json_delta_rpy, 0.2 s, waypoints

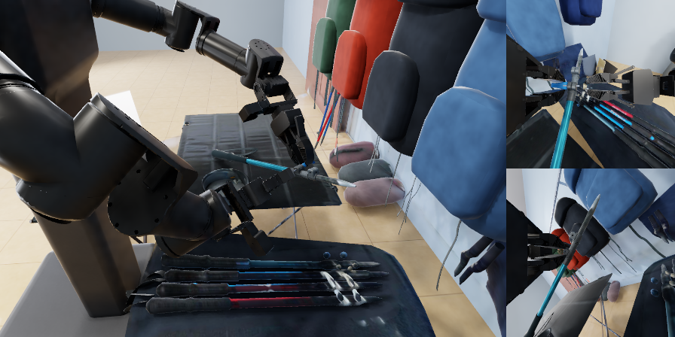R 522 -41 187, 80 60 1, -39 53 -76, 13. L 579 7 194, 33 -69 -65, -38 53 -76, 18. Camera 384 -659 627, 7 83 -56, 100 -8 0

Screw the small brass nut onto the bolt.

{"right": {"position": {"x": 7.0, "y": 3.4, "z": 1.1}, "rotation": {"roll": 0.3, "pitch": -0.1, "yaw": -0.1}, "grip": 0.00}, "left": {"position": {"x": -0.1, "y": 0.0, "z": -0.1}, "rotation": {"roll": 0.1, "pitch": 0.0, "yaw": 0.0}, "grip": 0.00}}
